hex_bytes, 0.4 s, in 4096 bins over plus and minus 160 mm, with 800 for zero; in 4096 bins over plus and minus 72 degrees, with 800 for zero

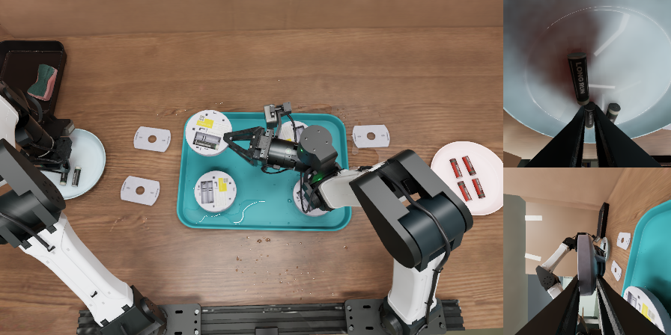R -53 660 290, -97 2 25, 5 99 11, 23. L -463 789 272, 1 98 -18, 100 -1 0, 12. Camera 809, -1 94 33, 100 1 0

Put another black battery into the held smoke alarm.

800800800800800800FFF880AB54A6823840993FFF
